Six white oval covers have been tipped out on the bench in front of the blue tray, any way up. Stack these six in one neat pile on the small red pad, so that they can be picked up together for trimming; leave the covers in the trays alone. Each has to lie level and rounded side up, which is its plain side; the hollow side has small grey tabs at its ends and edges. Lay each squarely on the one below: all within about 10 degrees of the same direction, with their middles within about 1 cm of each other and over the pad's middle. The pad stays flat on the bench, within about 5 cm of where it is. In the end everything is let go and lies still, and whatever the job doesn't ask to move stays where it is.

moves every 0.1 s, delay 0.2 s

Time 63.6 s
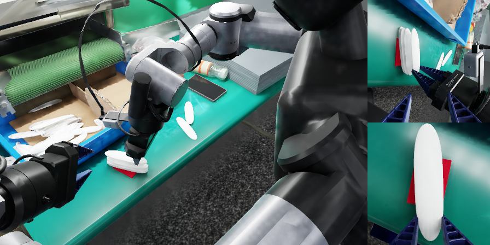C541 R466646376469595510529499596028e524570418 L447615349518553583515415551044e489581264

R500507501
R500504501500500499517
R500502501500500499517
R500501500500500500512
hold
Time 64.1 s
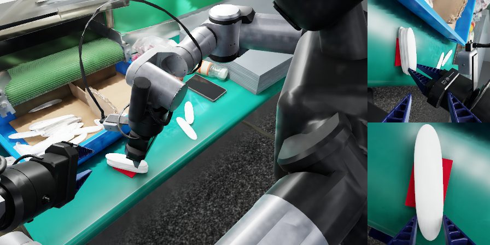C541 R466649376470595510529499596036e524571418 L447615349518553583515415551044e489581264

hold
hold
hold
R500487500500502500500
R500474500500504500500
R505476511500508500500
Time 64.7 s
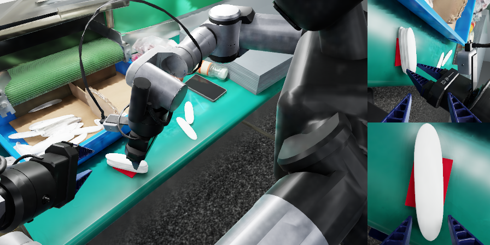C541 R466648376470595510529499596043e525571419 L447615349518553583515415551044e489581264

R512486522499512499500
R517495528499512499500
R518500528499512499500
R519502528499512499500
R519502527499512499500
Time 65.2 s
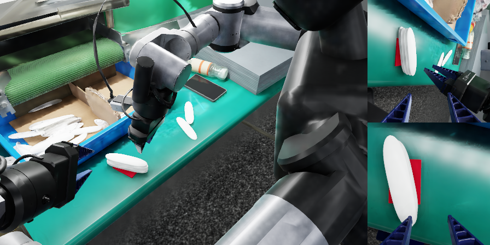C541 R471641385473595514546500589043e527567425 L447615349518553583515415551044e489581264

R519502527499511499500
R519502528499511499500
R519501528499512499500
R520501528499512499500
R519502528499512499500
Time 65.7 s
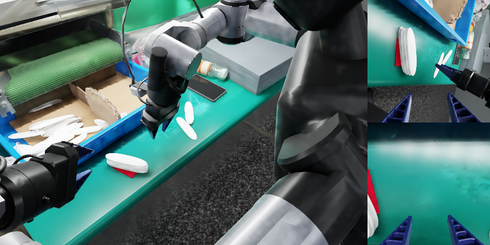C541 R480642400477596518565501576043e533567438 L447615349518553583515415551044e489581264

R519502528499512499500
R519502528499512499500
R519501528499512499500
R519501527499512499500
R518501527499512499500
